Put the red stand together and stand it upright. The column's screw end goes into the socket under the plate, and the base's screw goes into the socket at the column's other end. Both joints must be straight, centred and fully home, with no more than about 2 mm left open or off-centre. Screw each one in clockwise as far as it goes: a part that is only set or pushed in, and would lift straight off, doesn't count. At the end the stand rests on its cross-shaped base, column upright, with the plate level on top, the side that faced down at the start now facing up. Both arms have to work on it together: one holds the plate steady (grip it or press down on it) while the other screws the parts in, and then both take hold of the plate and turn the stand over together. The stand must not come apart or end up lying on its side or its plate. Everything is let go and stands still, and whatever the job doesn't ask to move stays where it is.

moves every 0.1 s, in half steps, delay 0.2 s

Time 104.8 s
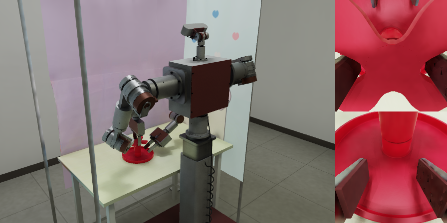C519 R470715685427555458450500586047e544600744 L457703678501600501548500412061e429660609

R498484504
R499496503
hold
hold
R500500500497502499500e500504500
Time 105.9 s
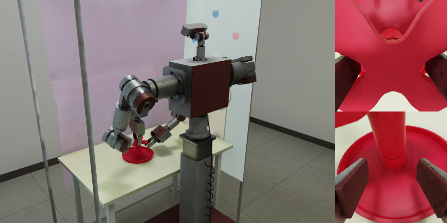C519 R471712686422549461466519592047e543598742 L457703678501600501548500412061e429660609

R519504528462536501500e484528461
R519498540465538504500e486528460
R519490549467536507500e486528460
R519482556470532513500e488528459
R520474558474528515500e489526460
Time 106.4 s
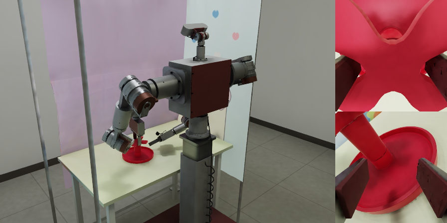C519 R476712696409535476497551586047e539606732 L457703678501600501548500412061e429660609

R518466554478524517500e491524461
R515460549481520520500e493522465
R515460542485514518500e495518471
R514464531488510516500e496514477
R510470522492506514500e497512483
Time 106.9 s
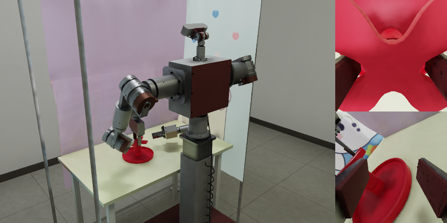C519 R481702710402516491504568573047e536611723 L457703678501600501548500412061e429660609

R506482510495502507500e498508489
R502494503e500502496
hold
hold
hold
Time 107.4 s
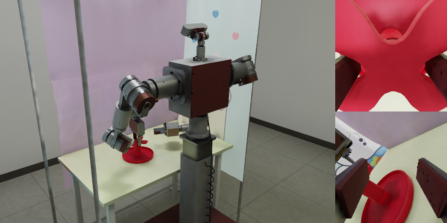C519 R482698713401509493502571570047e536613721 L457703678501600501548500412061e430660609

hold
R509500492491498501513 L500494500500498500490
R518498483482496501513 L500490500
R535496468468492500500e522512545 L512470505e533506518
R552496458453488499500e533518562 L524450509e545504530
R558496457445488497500 L544432516
R560494452444486495500 L555418519
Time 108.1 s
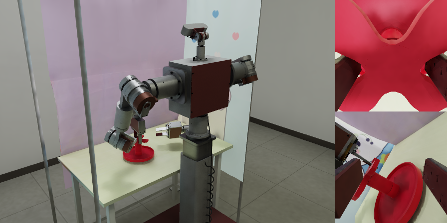C519 R489697707401506485498586550059e539616726 L460697678501600499547499412061e434659614

R560494452448484493500e532524539 L559414519
R556494454449484492500e534524543 L559416519
R541496472465490495500 L541440515
R526498481479494496500 L527462510
R513500490489498497500 L512482505e491480517
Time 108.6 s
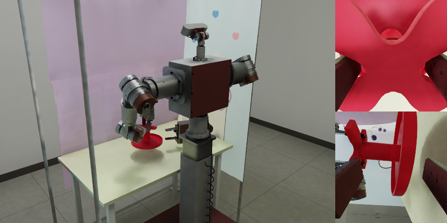C519 R504696694405501470499600505059e546621735 L474677683501600500548500412061e444653626

Re509504511 L504494502e481486507
Re507502512
hold
hold
hold
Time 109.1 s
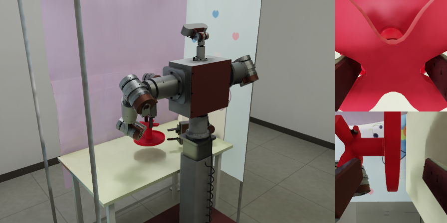C519 R506695693405500469500600500059e548623737 L476674683501600500548499412061e444651629

hold
hold
hold
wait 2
R488500495501500502478
R477502492501500502478
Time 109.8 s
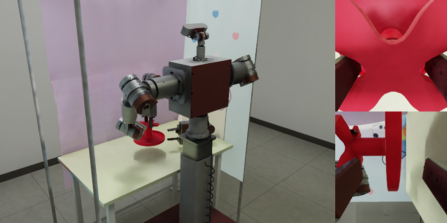C519 R506695693405500469500600500059e548622736 L476674683501600500548499412061e444650629

R462504487500500500493
R450504481e499496503
R453502483e503496510
R462500490
R473500493
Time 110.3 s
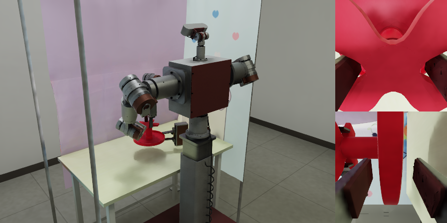C519 R496696689405500469500600500039e547622736 L476674683501600500548499412061e444650629

R483500494
R494500497498500501461e509504511
R497500499498500501461e510504513
R501500502500500500481
R500500500500500500481
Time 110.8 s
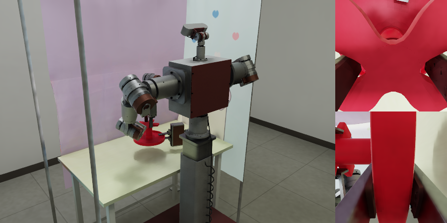C519 R491696688405500469500600500019e547621736 L476674683501600500548500412061e444650629

R498500501500500500481
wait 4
L500500500500500500516
L500500500500500500516
L500488500500500500506
L500476500e478474515
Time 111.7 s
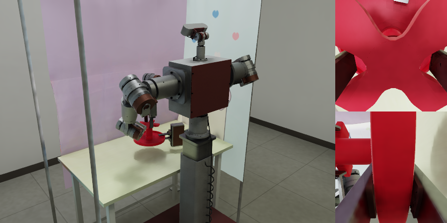C519 R491697688405500469500600500020e547621737 L476674683501600500548500412076e444650630

L494462501500488496500e471468517
L483452503498476492500
L467468503493448481484
L455488503489422469484e472508479
L448500502481414467494e462508474
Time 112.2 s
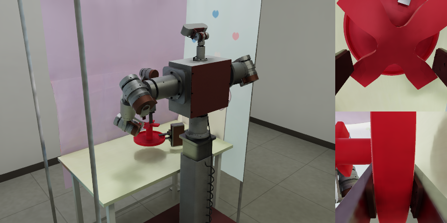C519 R491697688405500469500600500020e547621737 L472665684509600499567493426066e440646631

L442500504477410467500
L444500503469410467500
L445502502464414465500e474500483
L446502503457416465500e459490485
L442502504450418466500
